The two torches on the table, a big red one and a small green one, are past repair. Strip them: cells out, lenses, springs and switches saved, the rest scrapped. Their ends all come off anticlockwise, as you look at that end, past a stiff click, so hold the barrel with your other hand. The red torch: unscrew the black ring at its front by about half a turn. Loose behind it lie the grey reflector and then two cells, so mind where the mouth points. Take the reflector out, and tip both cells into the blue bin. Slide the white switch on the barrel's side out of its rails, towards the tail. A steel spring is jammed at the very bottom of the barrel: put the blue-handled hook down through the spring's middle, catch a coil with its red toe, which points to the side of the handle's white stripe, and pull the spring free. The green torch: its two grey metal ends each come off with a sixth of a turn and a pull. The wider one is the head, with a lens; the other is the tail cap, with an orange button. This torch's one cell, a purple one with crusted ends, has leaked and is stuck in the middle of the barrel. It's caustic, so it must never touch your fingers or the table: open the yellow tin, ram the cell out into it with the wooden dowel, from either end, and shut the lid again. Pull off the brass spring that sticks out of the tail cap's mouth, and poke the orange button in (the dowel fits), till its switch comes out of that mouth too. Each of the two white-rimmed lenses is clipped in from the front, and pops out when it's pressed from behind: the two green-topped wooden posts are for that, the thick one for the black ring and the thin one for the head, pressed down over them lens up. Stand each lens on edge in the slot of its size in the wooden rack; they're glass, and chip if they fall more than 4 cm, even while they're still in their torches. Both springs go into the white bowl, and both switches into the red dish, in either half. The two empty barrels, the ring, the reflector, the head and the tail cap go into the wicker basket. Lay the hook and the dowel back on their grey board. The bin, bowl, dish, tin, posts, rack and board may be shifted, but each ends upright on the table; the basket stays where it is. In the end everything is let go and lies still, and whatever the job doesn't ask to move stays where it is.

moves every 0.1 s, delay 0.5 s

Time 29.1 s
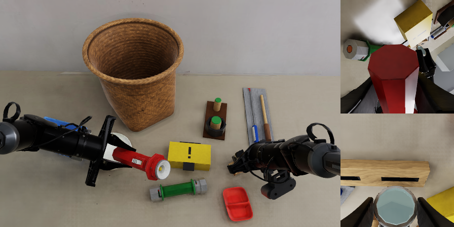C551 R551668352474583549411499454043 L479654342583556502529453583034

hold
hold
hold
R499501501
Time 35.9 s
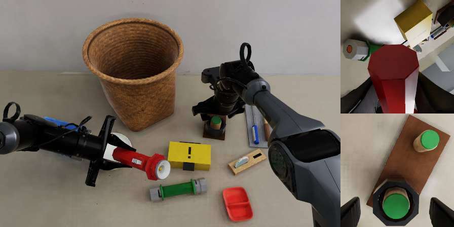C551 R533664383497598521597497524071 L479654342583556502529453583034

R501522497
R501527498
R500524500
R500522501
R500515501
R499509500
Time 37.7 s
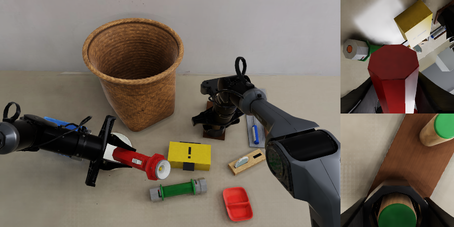C551 R534673382498598522597497524056 L479654342583556502529453583034

R500468499
R500453499
R499448502502500501490
R500452503504500501490
R498449510509499501490
R497444515514498501490
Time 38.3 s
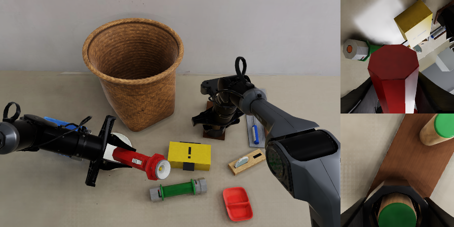C551 R534673381498598521597497524056 L479654342583556502529453583034

R494429521521496502490
R491419525526494503490
R487411526529493503490
R485408523530492503490
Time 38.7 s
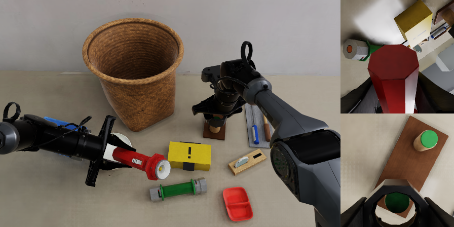C551 R533660382497597523597497524056 L479654342583556502529453583034

R479409518530491503490
R475411514530491503490
R463420511528490504490
R453428509526489505490
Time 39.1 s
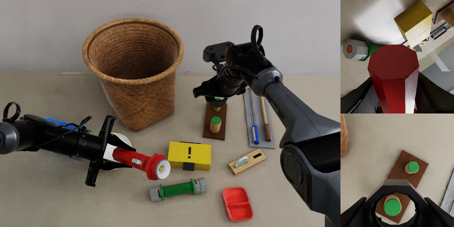C551 R532642388495591541596493527056 L479654342583556502529453583034

R439447507522488508490
R430463505518488511490
R424481503513490515490
R422495502508492517490
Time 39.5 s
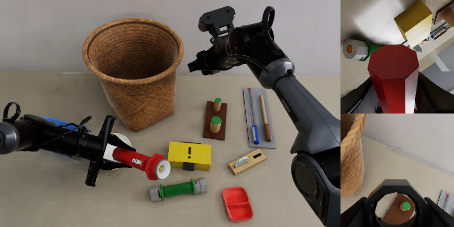C551 R525617394488574566593486533056 L479654342583556502529453583034

R434505501503495516490
R448508500499496513490
R469513500494498506490
R487517501490500501490
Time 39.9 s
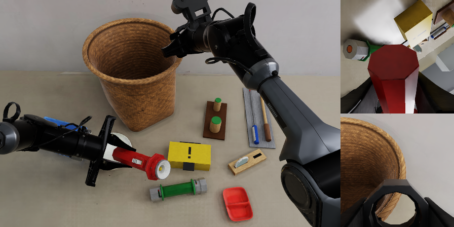C551 R506603397474556578589483542056 L479654342583556502529453583034

R497520500488501497490
R500522498487501495490
R501513498491501497490
R501504497495501499490
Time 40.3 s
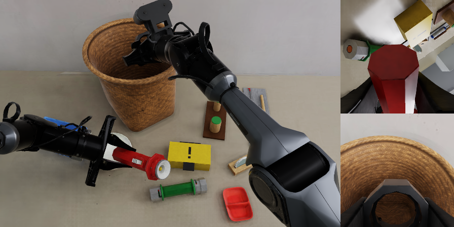C551 R484609397461551577587494549056 L479654342583556502529453583034

R500495498
R500491499
R500491499
R500492499
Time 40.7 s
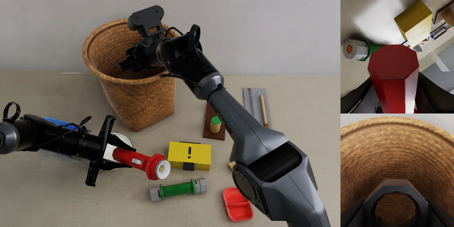C551 R482617398463561570587496549056 L479654342583556502529453583034

R500493499
R500494499
R500496499
R500496499
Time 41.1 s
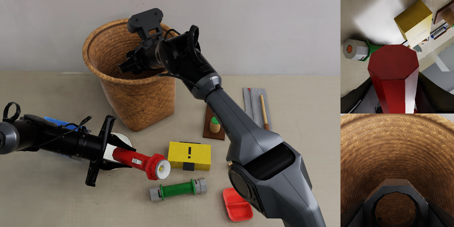C551 R482619398464564568587497549056 L479654342583556502529453583034

R500497500
R500497500
R500497500
hold
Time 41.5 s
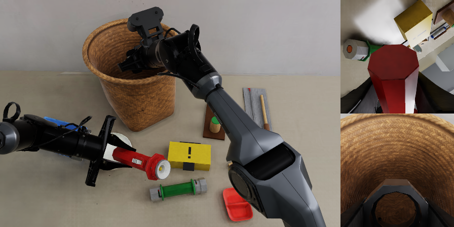C551 R482618397464564568587497548056 L479654342583556502529453583034

hold
R500499500500500501518 L499502500496496499490
R500499500500500501518 L499505499492492498490
R501490500504500503515 L496510497482484496490
R501483500508500505500 L494514496475477495490
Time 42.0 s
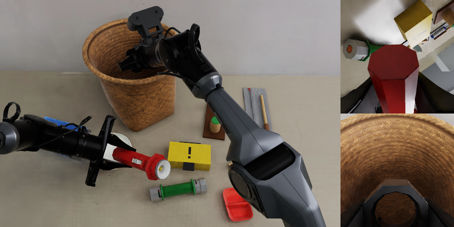C551 R482618397464564568587497548056 L479654342583556502529453583034

R507468494507502512500 L494514497477478496490
R513457488505503519500 L495511498481482497490
R522460473492506526500 L497505500490490498490
R529467461480507531500 L498502501495495499490
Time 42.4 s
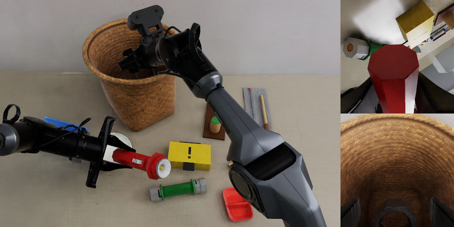C551 R482617397464563569587497548071 L479655342584555503525457587034

R527489449469507532500
R523506441462505532500
R518529437457504528495
R517543436455503525495
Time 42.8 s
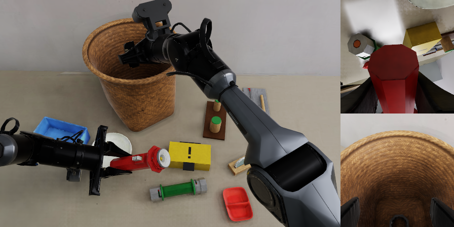C551 R483608394459555572588503548072 L477659340584554508504478597034

R517553438455503521491
R518557441456504518494
R519557442458504516493
R520556442458504516500
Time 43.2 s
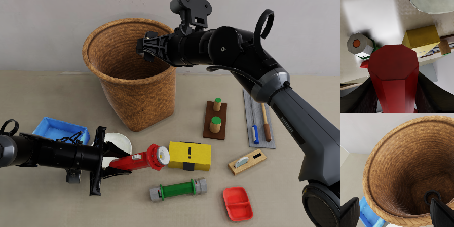C551 R492598376442556560580551531071 L477659340584554510500482598034

R515551446462504514500
R510546451466503513500
R498535467477502509500
R489526481487501506500
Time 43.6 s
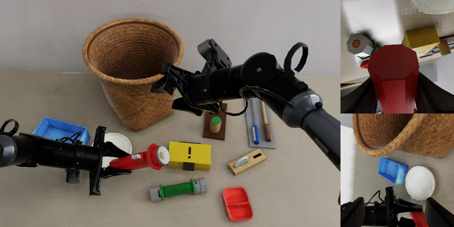C551 R497614356430562534565576495061 L477659340584554510500482598034

R490517492493500504500
R494513496496499502500
R498511497497499500500
R499510497
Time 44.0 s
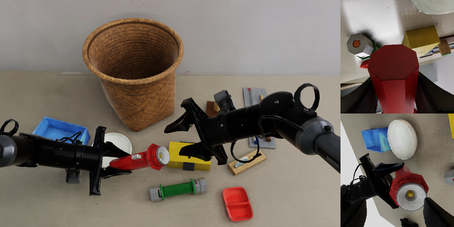C551 R502629340421560514551576461058 L477659340584554510500482598034

R499510497
R500510497
R500508497
R500505497
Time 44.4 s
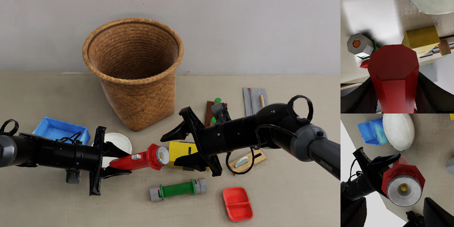C551 R500632338419557511547576456058 L477659340584554510500482598034

R500502498
hold
hold
hold
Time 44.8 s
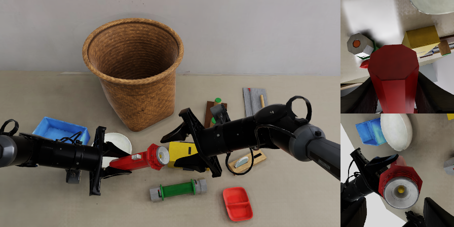C551 R500634338419558510548575455058 L477659340584554510500482598034

R495504501
R490508502499500501500
R488510503
R488508504
R493504505
R497501505
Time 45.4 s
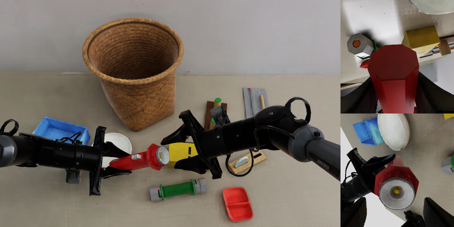C551 R500635337419558510548575454058 L477659340584554510500482598034

R499499505502502500494
R500498505502502500494
R501498505501501500495
R501499503
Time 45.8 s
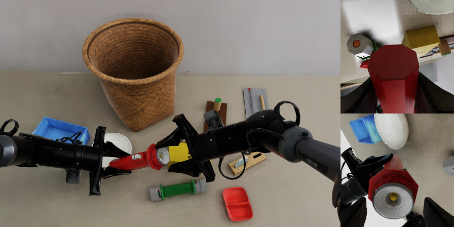C551 R496638337418557508547574453058 L477659340584554510500482598034

R501499502501501500494
R501499503501501500495
R500499502501501500493
R501499501500500500495
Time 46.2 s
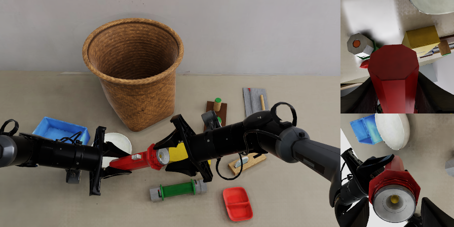C551 R495638337418557508547575453052 L477659340584554510500482598034

R500499501500500500495
hold
hold
R500499500501500500506
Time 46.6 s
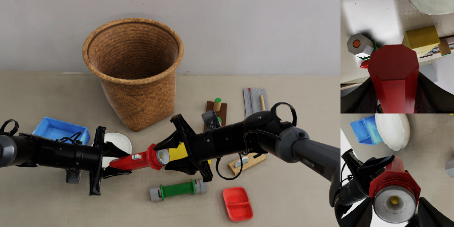C551 R495638338418557509547575453045 L477659340584554510500482598034

hold
hold
R505497500
R509494499
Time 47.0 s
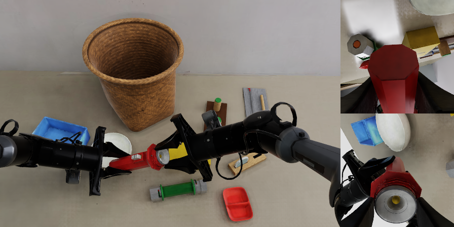C551 R495638338418557509547575453043 L477659340584554510500482598034

R516490498
R521487497
R521487496
R519488494
R512492493
R506496493
R502498494
R501498494
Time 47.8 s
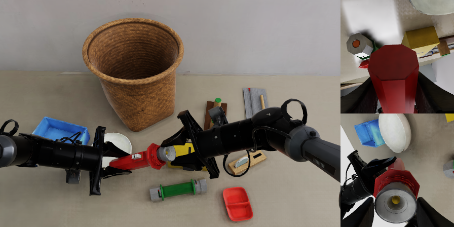C551 R500635339419557511547576454043 L477659340584554510499483598034

R501498494
R501498494
R501499496
R500500497
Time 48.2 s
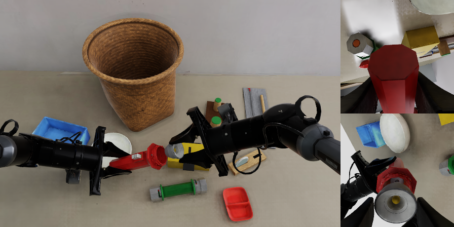C551 R503633338419557511547576454043 L477659340584554510499483598034

hold
hold
hold
hold
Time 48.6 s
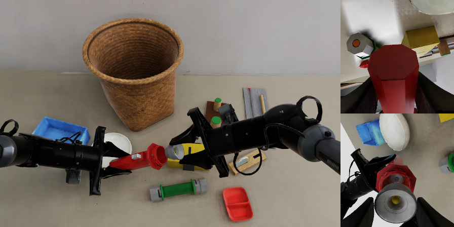C551 R504633337418557510547575454043 L477659340584554510499483598034

R497493506503500500500 L498501498503504502490
R495485512507500500500 L496503496506508505490
R488468526516499501500 L491507491513519511490
R482453538523499501500 L487510487518527516490
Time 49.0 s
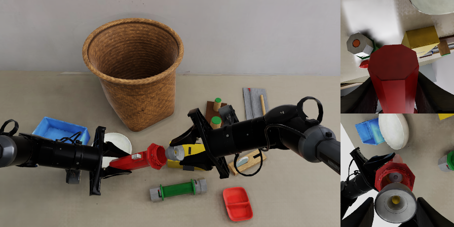C551 R504633337418557510547575453043 L477659340584554510499483598034

R477443547532499499500 L485513482522535519490
R475440550537498496500 L484515478522539519490
R475446552541497491500 L485513477522542518490
R476452553544497486500 L486511476521543518490
R479467554545497479500 L485508479520544517490
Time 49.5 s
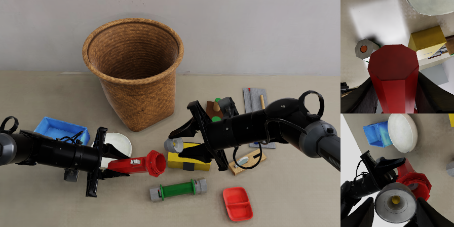C551 R502627341418555514546579460043 L475660338581559504513475596034

R482477555545497475500 L484506482519544517490
R485489557544498470500 L481504486518545517490
R487497559543498467500 L479503489518545517490
R487502564542500466500 L477501494517545517490
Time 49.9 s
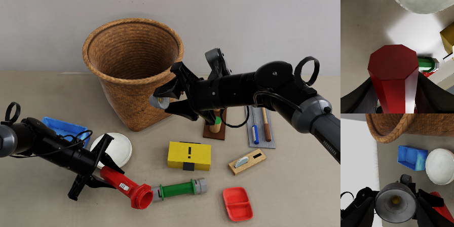C551 R495607356419550531551586496043 L469665332567574488556461573034

R485504567541501466500 L477500498516545518490
R485508561533502470500 L476498505516545519490
R485510552525503475500 L475496510516545520490
R489517533510502482500 L475493517516545520490
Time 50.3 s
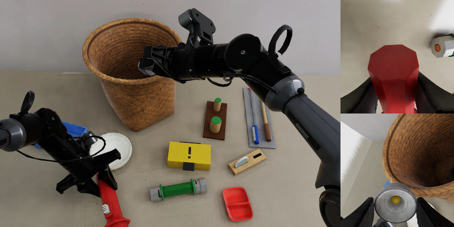C551 R489600369430552548569565531043 L464666327547586477586462533034

R492523518500501487500 L476491523515545521490
R495526506493500490500 L479489530515545522490
R496526502491499492500 L481488535515544523490
R495516501494499495500 L484488542515544523490
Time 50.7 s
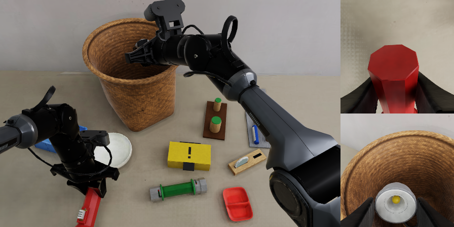C551 R485606390452553570586511550043 L455665325514596477594480474034

R495506500 L488489547514544524490
R495499501 L494495553513545524490
R495495502503500501500 L500500558513546525490
R494495502503500501500 L507510560511546523490
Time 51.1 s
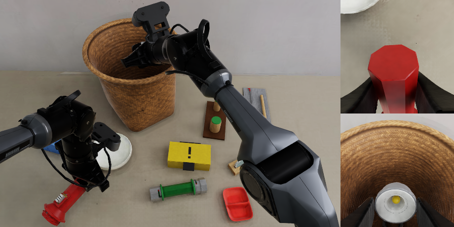C551 R484614397462561569587498549043 L448662332484599493571507430034

R494495502503500501500 L512517560509545522490
R494495502503499501500 L514519549505537517490
R496497502 L514518537503529512490
R498498502 L511511523502518506490
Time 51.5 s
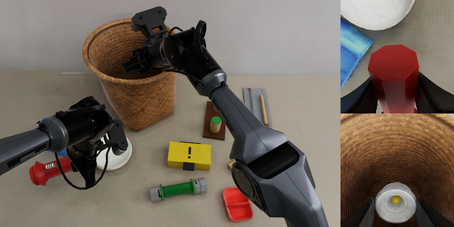C551 R484618396464567565587498550043 L444658346463591519527531409034

R499498501 L509506514502511503490
L507503508501507501490
L506502506501505501490
L507503505500505500490
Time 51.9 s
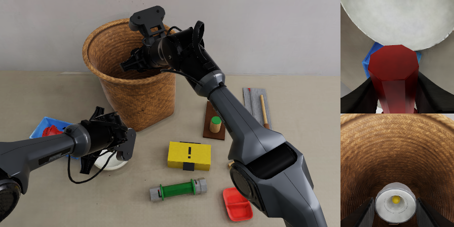C551 R483618396464566566587498550043 L445663362457580543480538410034

L507503505501505500490
L506502505501504500490
L504501503
L501501501
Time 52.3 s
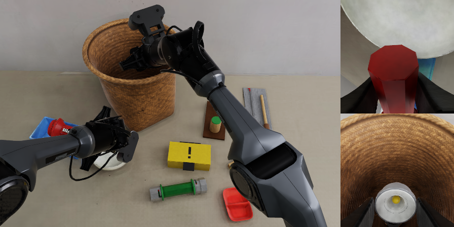C551 R482617397463565567587498550043 L446664365459578547471538412034

hold
hold
hold
hold
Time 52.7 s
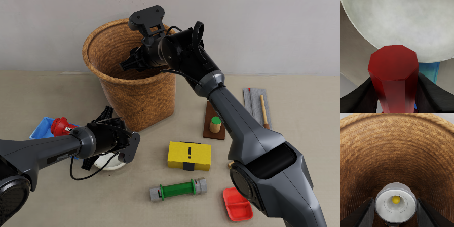C551 R482618397463565567586497550043 L448665366460577549468538414034

R500499500500501501518 L500498500498500495490
R500499500500501501518 L501495500496500489490
R500492500503500502510 L503491499494501481490
R500487500505500504500 L502484500493500474490
R500478500509500506500 L502483501494500473490
R500470501512500508500 L503485501495500475490
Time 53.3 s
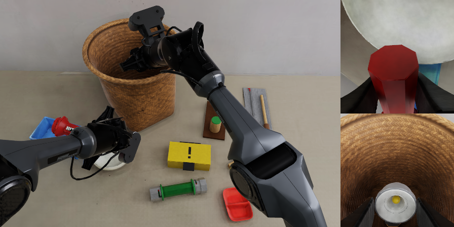C551 R482618397463565567586497550046 L448665366461578550467539414034

R500471501512500508500 L503488502497500480490
R500474501511500507500 L503489503498500483490
R501485501506500504500 L502489504499500485490
R501494501503500502500 L501489505500499485490
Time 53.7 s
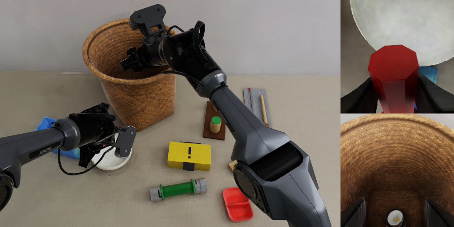C551 R482615397462562569587498550060 L449664365476587542473536411034

L501488506500499485490
R502502501 L502488506500499485490
R502502502 L501486506500499485490
R502501501 L501484505500499485490
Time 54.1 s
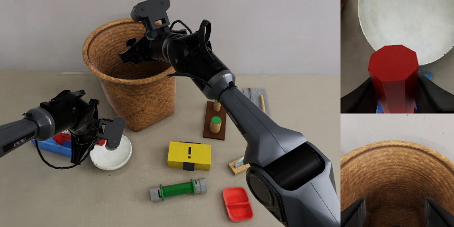C551 R482606397457549576587498550060 L449663364493594535480533408034

R502501501 L500481505499499484490
R502501501 L499479504498499483490
R502501501 L499477504498499483490
R502500502 L499478504498499483490
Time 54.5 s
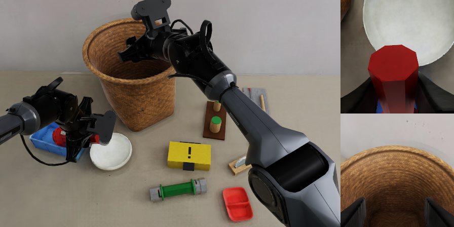C551 R482605397457547577587498550060 L448662364506595531485531406034

L501483502499499488490
L503489501500499492490
L503493500500498495490
L503494501501498496490
